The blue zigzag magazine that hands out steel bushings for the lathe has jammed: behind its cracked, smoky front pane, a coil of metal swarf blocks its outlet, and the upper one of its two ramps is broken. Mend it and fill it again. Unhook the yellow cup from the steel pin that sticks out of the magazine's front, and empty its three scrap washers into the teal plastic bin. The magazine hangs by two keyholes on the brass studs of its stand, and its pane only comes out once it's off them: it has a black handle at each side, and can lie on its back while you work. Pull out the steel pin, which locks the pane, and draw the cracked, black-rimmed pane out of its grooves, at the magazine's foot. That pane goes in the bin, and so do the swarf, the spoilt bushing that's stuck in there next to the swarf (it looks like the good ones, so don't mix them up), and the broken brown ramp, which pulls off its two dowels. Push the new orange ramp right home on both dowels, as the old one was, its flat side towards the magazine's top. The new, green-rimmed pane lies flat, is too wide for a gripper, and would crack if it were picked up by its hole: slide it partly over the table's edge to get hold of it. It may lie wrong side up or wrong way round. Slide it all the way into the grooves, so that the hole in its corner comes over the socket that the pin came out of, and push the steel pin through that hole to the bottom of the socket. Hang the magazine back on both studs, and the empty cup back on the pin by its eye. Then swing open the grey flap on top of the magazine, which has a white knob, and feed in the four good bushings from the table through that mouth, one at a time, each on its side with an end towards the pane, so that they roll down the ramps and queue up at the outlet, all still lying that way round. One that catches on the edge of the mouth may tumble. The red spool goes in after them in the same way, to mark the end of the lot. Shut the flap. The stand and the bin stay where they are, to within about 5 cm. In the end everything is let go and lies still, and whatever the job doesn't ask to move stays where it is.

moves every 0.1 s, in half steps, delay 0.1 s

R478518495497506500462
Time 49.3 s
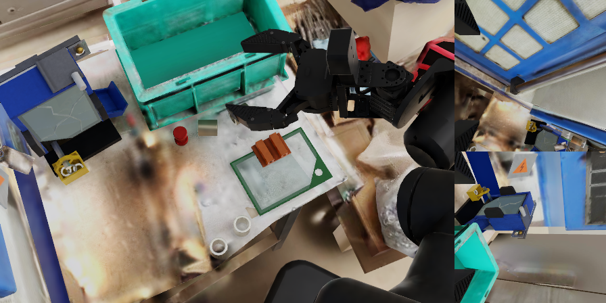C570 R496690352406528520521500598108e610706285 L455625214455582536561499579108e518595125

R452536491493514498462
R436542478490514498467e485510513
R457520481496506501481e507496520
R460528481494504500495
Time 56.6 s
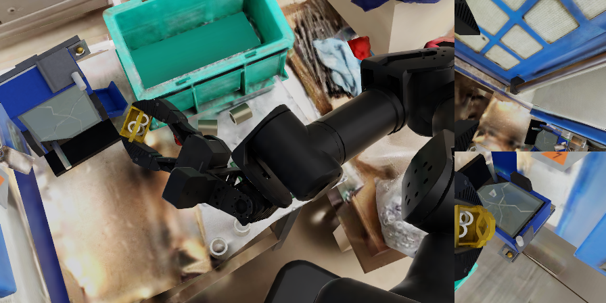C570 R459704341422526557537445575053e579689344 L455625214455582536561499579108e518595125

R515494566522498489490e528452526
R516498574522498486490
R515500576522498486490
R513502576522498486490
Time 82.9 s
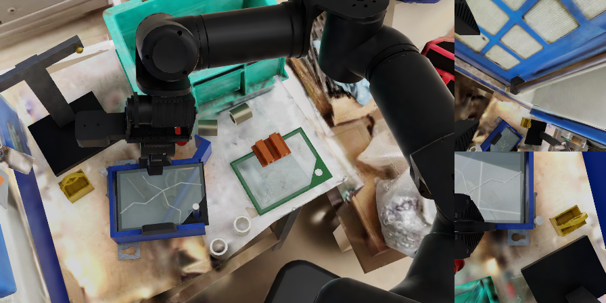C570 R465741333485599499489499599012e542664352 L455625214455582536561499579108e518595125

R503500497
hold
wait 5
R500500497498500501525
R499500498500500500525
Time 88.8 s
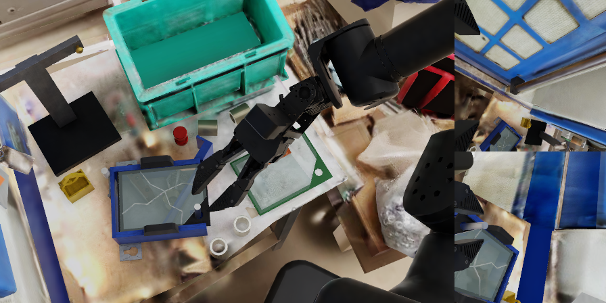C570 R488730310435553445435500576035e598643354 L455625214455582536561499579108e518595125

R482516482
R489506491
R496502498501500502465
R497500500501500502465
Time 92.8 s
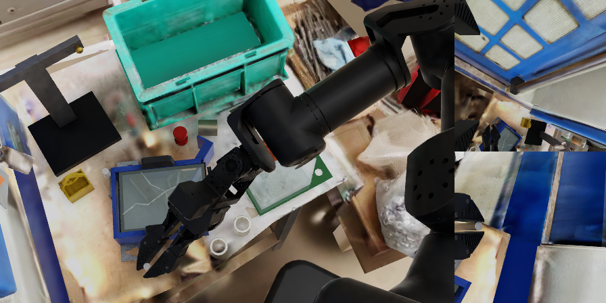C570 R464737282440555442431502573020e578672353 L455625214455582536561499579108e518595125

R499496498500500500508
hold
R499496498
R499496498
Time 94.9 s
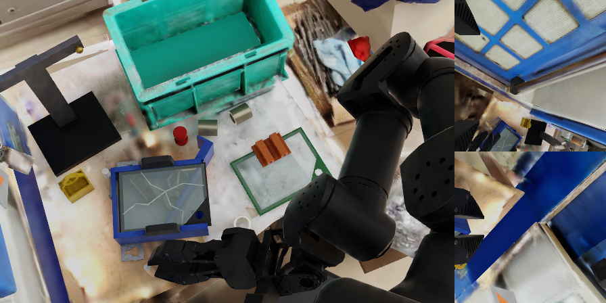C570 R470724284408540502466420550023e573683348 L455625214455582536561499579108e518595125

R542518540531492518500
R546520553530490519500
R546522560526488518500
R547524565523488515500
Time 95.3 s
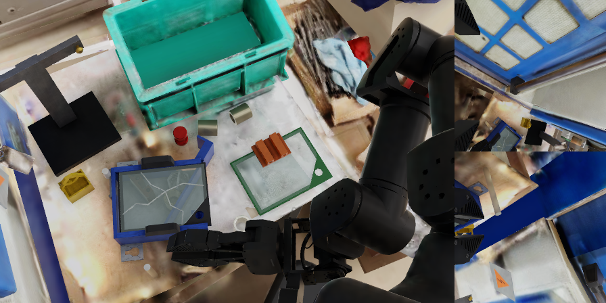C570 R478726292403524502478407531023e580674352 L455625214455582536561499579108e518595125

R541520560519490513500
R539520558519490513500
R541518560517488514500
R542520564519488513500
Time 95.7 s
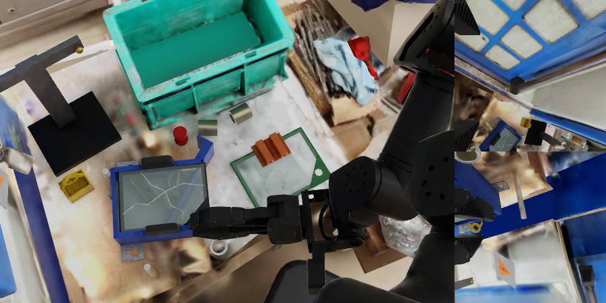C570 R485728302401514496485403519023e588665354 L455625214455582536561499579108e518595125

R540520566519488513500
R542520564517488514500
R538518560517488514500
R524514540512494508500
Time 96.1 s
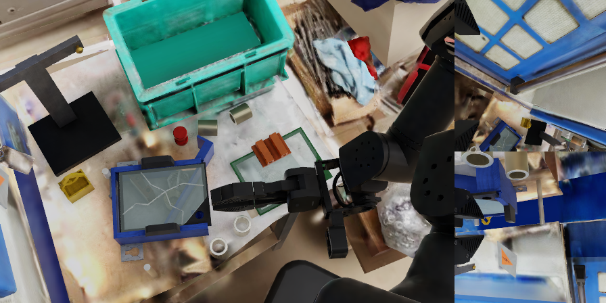C570 R494731315401503487496400505023e593660354 L455625214455582536561499579108e518595125

R510524521505498503500
R505532509503498503500
R504536507
R502530506503498500500
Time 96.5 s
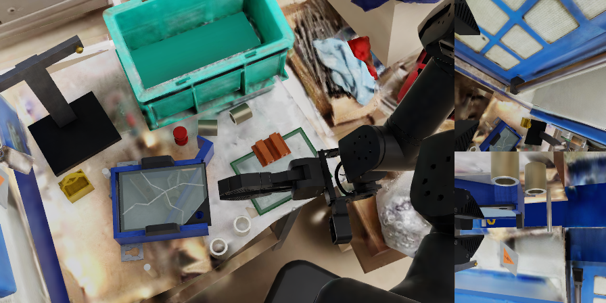C570 R495736318401501486499400502023e592661354 L455625214455582536561499579108e518595125

R503524503
R503520503
R503518503500498500500
R503516503
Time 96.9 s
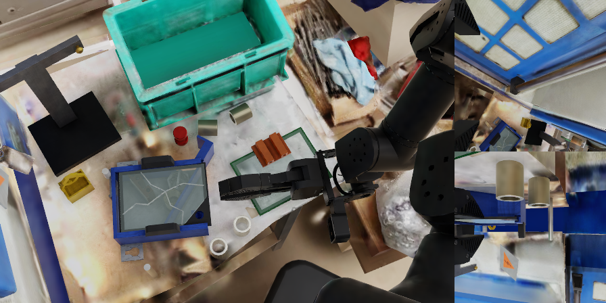C570 R496740319401500485500400500023e589665354 L455625214455582536561499579108e518595125

R503516503e503512495
R501514502501498502500e503512495
R501510502
R501506502
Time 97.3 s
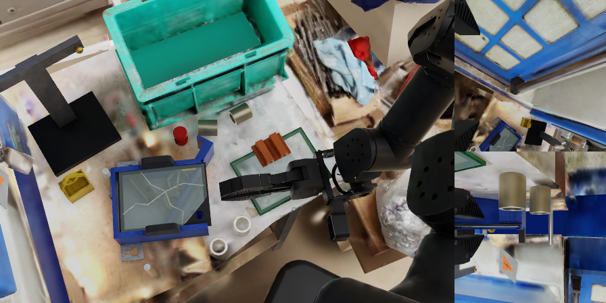C570 R496743320401500484500400500023e589667353 L455625214455582536561499579108e518595125

hold
hold
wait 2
R476498497
R454498492
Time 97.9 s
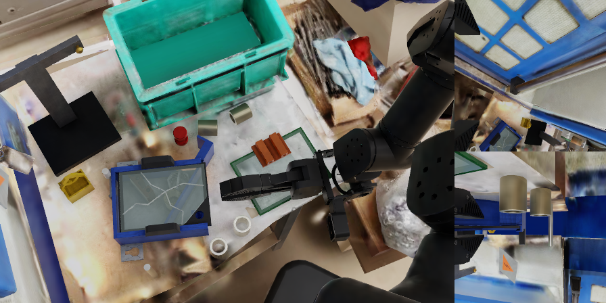C570 R496743320401500483500400500023e588668353 L455625214455582536561499579108e518595125

R440494491
R440494491
R461496497
R482496500
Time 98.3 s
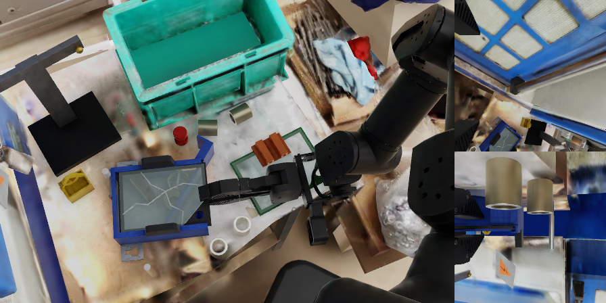C570 R485743318401500483500400500023e585670353 L455625214455582536561499579108e518595125

R494500502502502499477
R496498501500500500477
R497496500500500500486
hold
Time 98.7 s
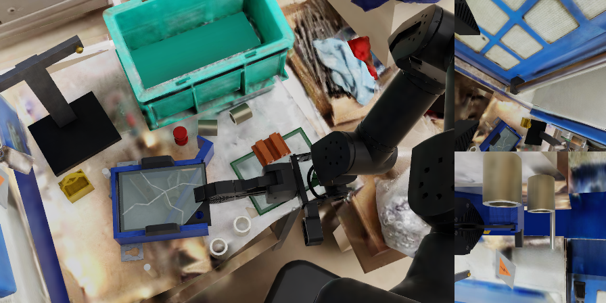C570 R484743318401500484500400500004e584671353 L455625214455582536561499579108e518595125

hold
hold
R514500504
R531500505
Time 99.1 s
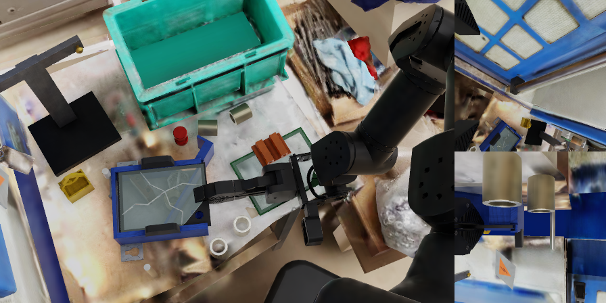C570 R484743318401500484500400500004e585670353 L455625214455582536561499579108e518595125

R553500507
R569500507
R562502508
R563502506
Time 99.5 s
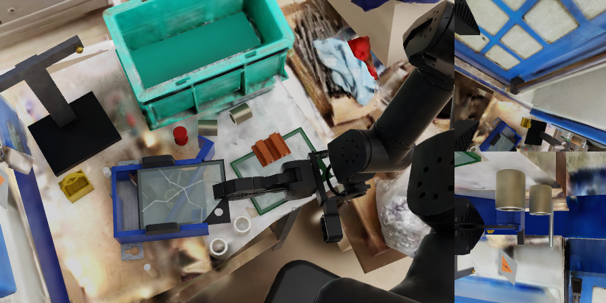C570 R494743319401500484500400499004e588667353 L455625214455582536561499579108e518595125

R569500507
R563502506
R563502506
R570500508
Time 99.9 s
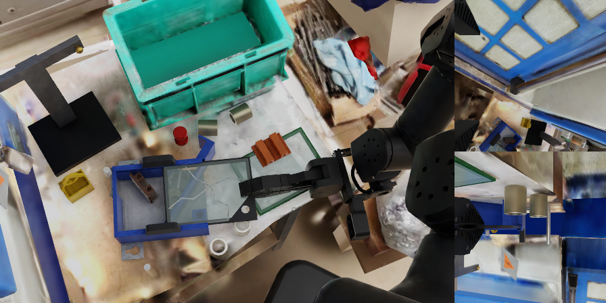C570 R508743321401500484500400500004e593664353 L455625214455582536561499579108e518595125

R565502508
R563502506
R570502508
R565502508
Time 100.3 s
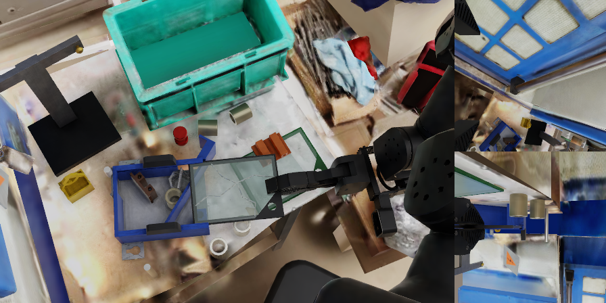C570 R520743322401500484500400500004e596662352 L455625214455582536561499579108e518595125

R546472526500498506497
R535442547498498510497
R517422569499500514497
R500412577499500517497
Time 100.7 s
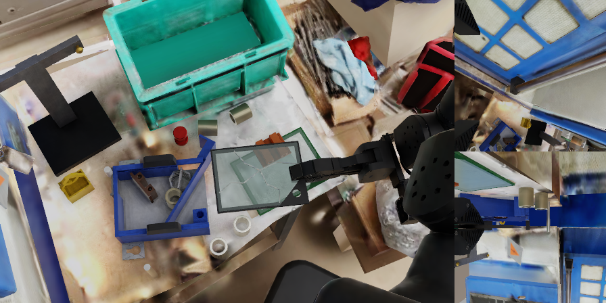C570 R529736328402496483504400502004e599656352 L455625214455582536561499579108e518595125

R474418580498508513497
R457426585498514507497
R448442568495516504497
R447458556496516501497e497470503
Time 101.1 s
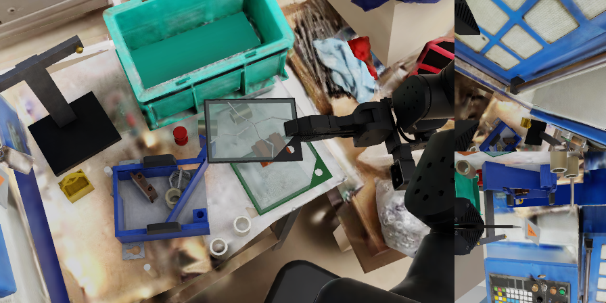C570 R522720346401490492510401504004e603645352 L455625214455582536561499579108e518595125

R447466546494516500497e493476504
R470480526496510498497
R467482526496510498497
R453484538496516495497
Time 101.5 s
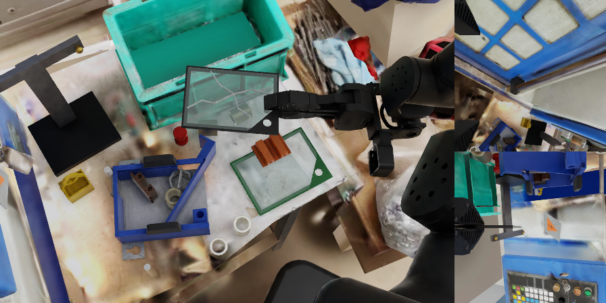C570 R515716353400491500509401506004e603642352 L455625214455582536561499579108e518595125

R441474542496518498497
R461478525497510500497
R461478528496512498497
R450480540493520492497
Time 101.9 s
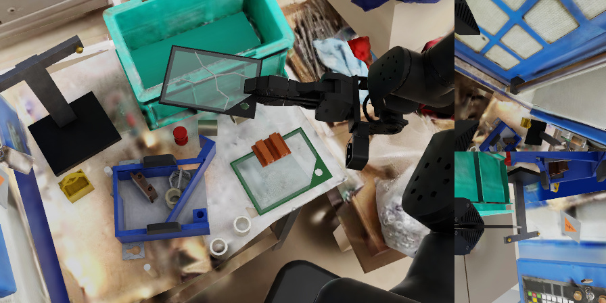C570 R506714360401496511505401508004e603640351 L455625214455582536561499579108e518595125

R441472542495520494497
R444468543492522491497
R447466546488526486497
R464468528492516494497
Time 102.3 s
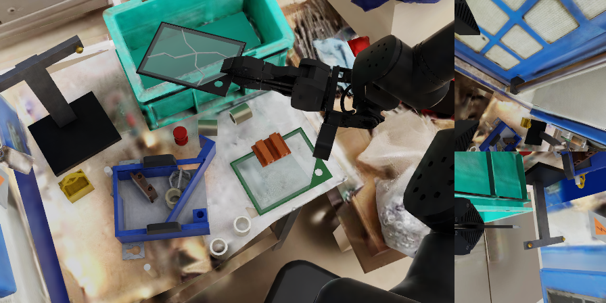C570 R496712370404507528497401515004e604636351 L455625214455582536561499579108e518595125

R473466523491514492497
R476472534487522482497
R479456531486524480497
R485454523484522482497e510454484
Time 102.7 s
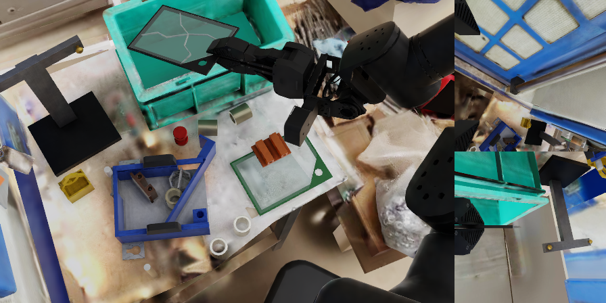C570 R491708377411522541488404525004e606631349 L455625214455582536561499579108e518595125

R496454520483520480497e512452480
R502460514483516477497
R509456513483516480497
R512454514483518480497
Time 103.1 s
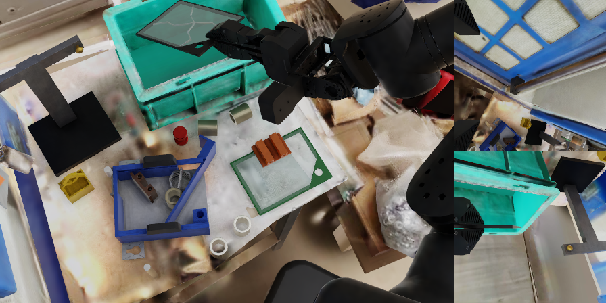C570 R493702381426547549475414544004e610622344 L455625214455582536561499579108e518595125

R515456514483518477497
R512452514485516479497
R510452515485516479497
R510454515483516480497
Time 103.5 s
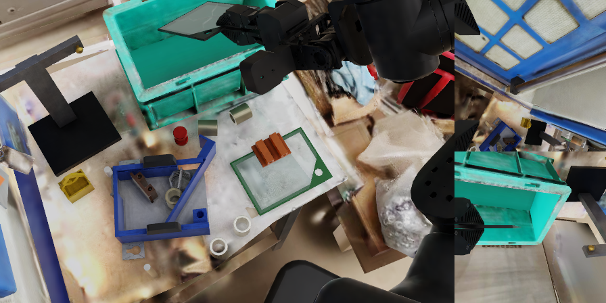C570 R498698383442565549467426559004e611620343 L455625214455582536561499579108e518595125

R509454516483516480497e473504521
R510454521485518479497
R511462519483518477497
R511468516480518477497
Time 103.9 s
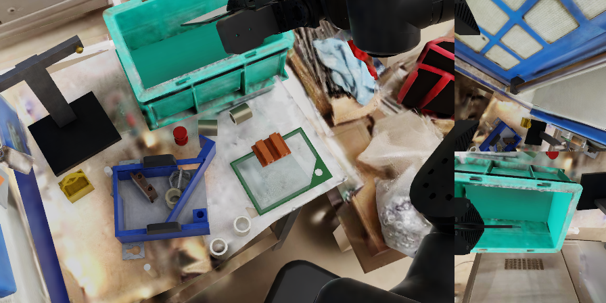C570 R503691385465583544463445575004e603622348 L455625214455582536561499579108e518595125

R507508520483516480497
R504548523486514483497e447518527
R506548513488508489497e468500512
R503550513495504494497
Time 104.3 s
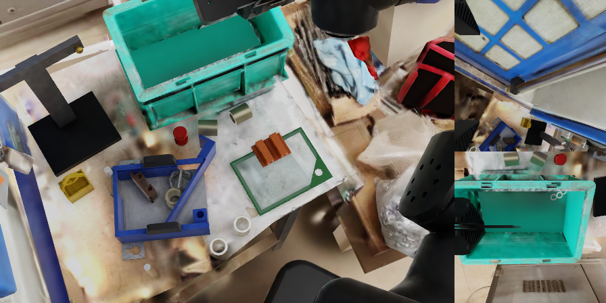C570 R505696389479591537464458583004e594627354 L455625214455582536561499579108e518595125

R496558517
R496576511
R499550508
R501546507e493508504
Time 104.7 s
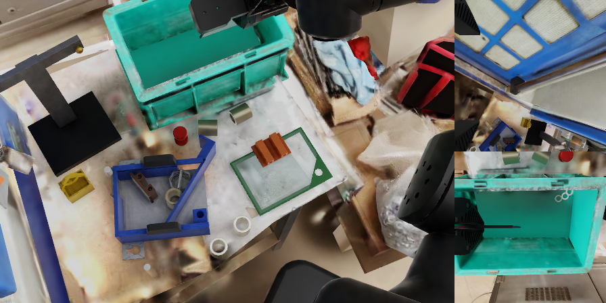C570 R504707391480591536464459584004e592631355 L455625214455582536561499579108e518595125

R495546512e493510504
R501550510
R499540508
R498532507
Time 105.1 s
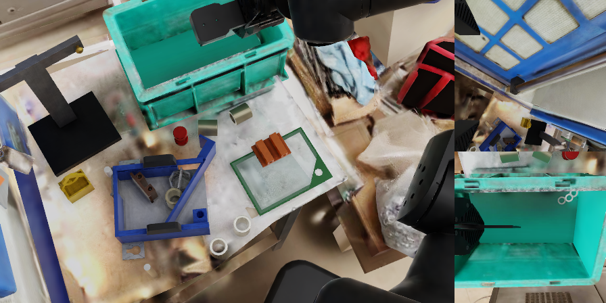C570 R504716392480591537464458584004e591634356 L455625214455582536561499579108e518595125

R498522507
R498518504
R500514506
R498514504e496494501
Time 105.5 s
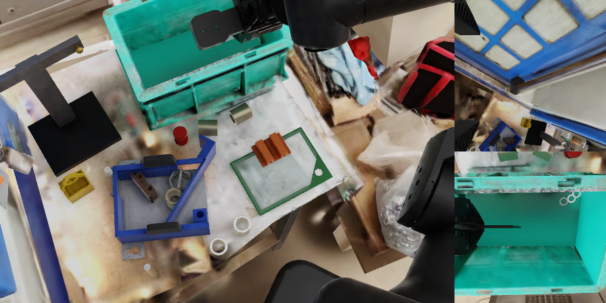C570 R503719393480591537464458584004e590637357 L455625214455582536561499579108e518595125

R498514504e496492501
R501512504
R501512504
R498506504
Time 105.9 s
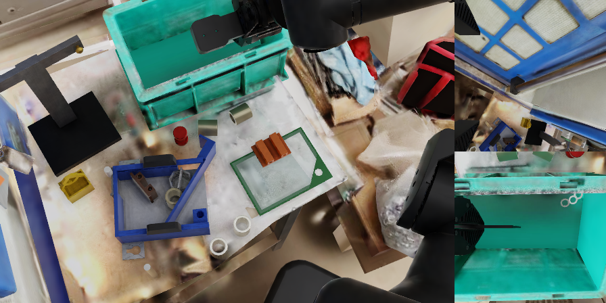C570 R503722393480591536464459584004e590637357 L455625214455582536561499579108e518595125

R498502504
R498498504
R498498504
R498498504
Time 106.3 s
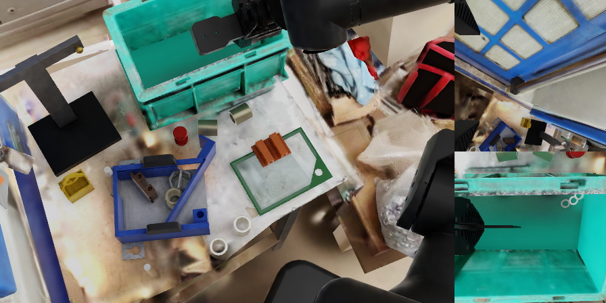C570 R503723393480591536464459584004e590637357 L455625214455582536561499579108e518595125

R498498504
R498498504
R498498504
R500498506
R500498506
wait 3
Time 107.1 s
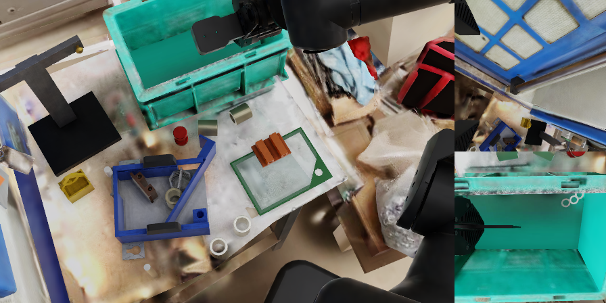C570 R503723393480591537465458584004e590637357 L455625214455582536561499579108e518595125

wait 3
R500500500500500500517
R500500500500500500517
R500500500500500500514
R500500500500500500506
hold
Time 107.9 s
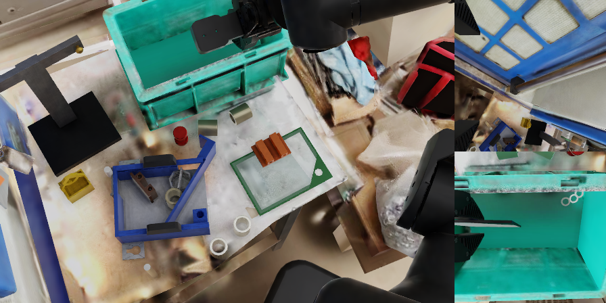C570 R503723394480591537465458584019e590637357 L455625214455582536561499579108e518595125

hold
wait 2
R505472488
R512444474
R489442462498496507500
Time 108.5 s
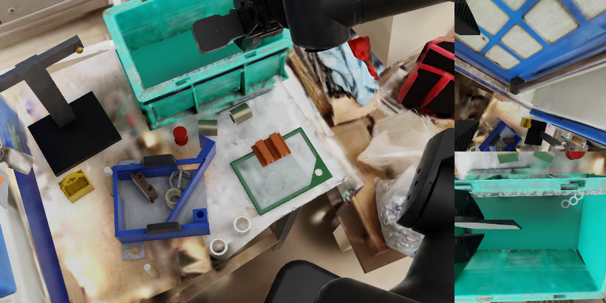C570 R504720391480591536465459584020e590636356 L455625214455582536561499579108e518595125

R467454455495492512500
R468474454492492509500
R461488457493492511500
R450500451490492513500
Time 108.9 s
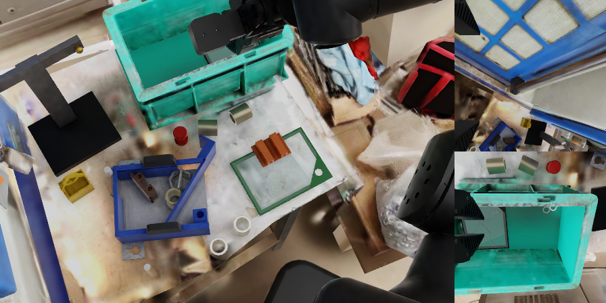C570 R499712384472591532464459584020e592633355 L455625214455582536561499579108e518595125

R446506443488490513500e492530507
R466506461491492508500e494508502
R470510462493490504496
R461510452491486505500
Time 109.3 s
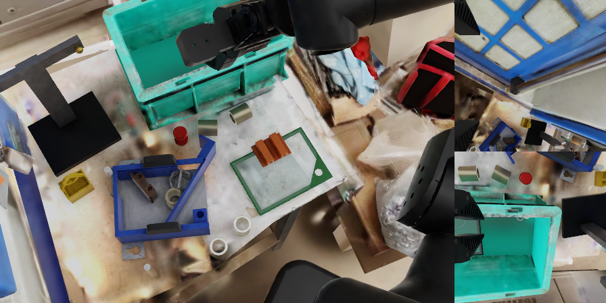C570 R489712375463590524462462584020e591637356 L455625214455582536561499579108e518595125

R457512444491484505500e481474503
R476512463494490502500
R480514459495482497500
R473514444495474494500
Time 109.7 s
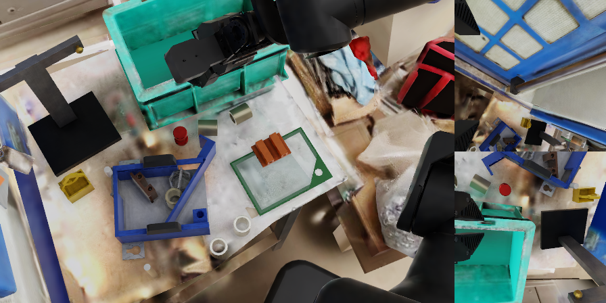C570 R481714364458589514453465581017e586630357 L455625214455582536561499579108e518595125

R477512451498478494500
R487516451498474489500
R489518444500468484500
R491516447503466482500
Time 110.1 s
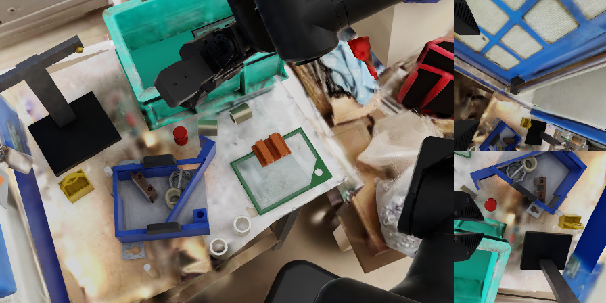C570 R477715355460592506438469572017e579623356 L455625214455582536561499579108e518595125

R498518449503466479500
R501518452506466479500
R501516452506466479500
R501516452505466478500
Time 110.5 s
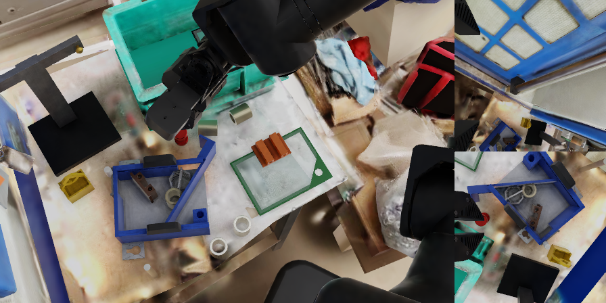C570 R475718344473596500419477554017e568614354 L455625214455582536561499579108e518595125

R499516453504466480500
R499516453504466480500
R502516453506466479500
R499516453506466479500
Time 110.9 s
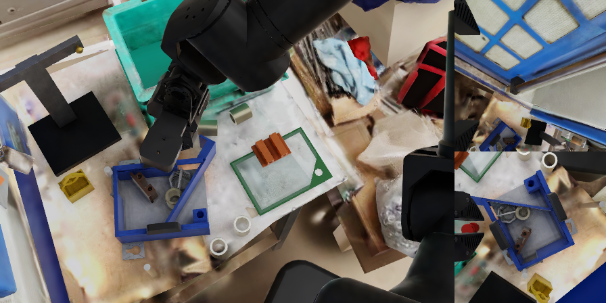C570 R475721334489599499405490528017e554608350 L455625214455582536561499579108e518595125

R501520452503466479500
R501532470502480487500
R501540489500492494500
R505538493
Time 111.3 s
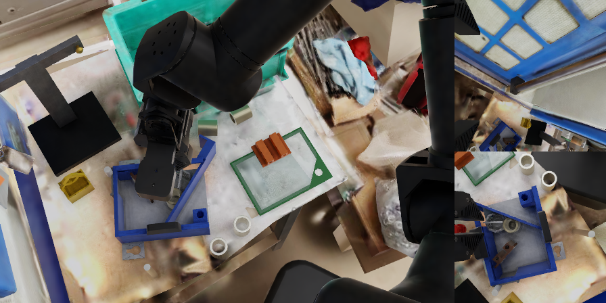C570 R475725327498600499401498513017e544606346 L455625214455582536561499579108e518595125

R503530495500498497500
R503524495
R503520497
R503518497500498497500
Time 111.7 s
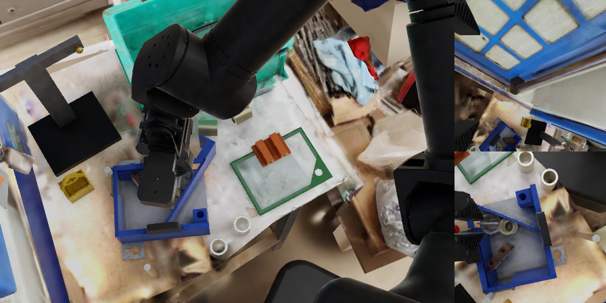C570 R475730327499600499401499512017e541609346 L455625214455582536561499579108e518595125

R503516497
R502516496
R502516496
R503512497502498499500
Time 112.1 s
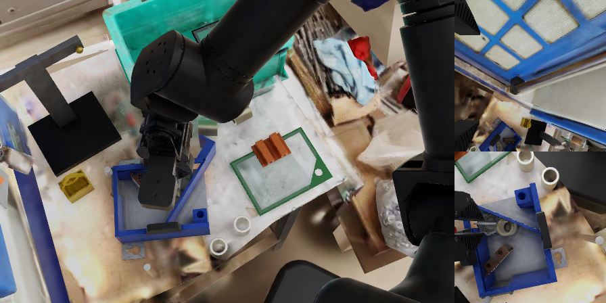C570 R475733326499600500401499511017e539610346 L455625214455582536561499579108e518595125

R503506497
R502502499e502510506
R503502497e504510507
R505504496
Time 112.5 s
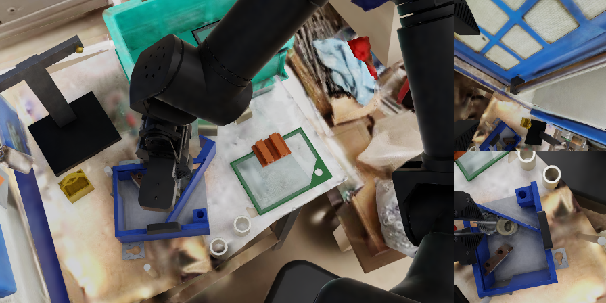C570 R474734327499600501401499510017e538611346 L455625214455582536561499579108e518595125

R505504496
R505502496
R505502496
R503502497
R503502497
R503502497
R504502499
R504502499
R504502499
R503502497
R503502497
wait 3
Re489480484
Re476460466
R499498508e469452455
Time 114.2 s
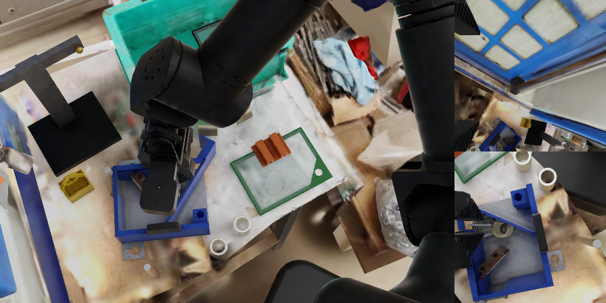C570 R475735325500600499401500510017e537610344 L455625214455582536561499579108e518595125

R498496513e468454451
R498496513e467458446
R498496513e471466451
R499498511
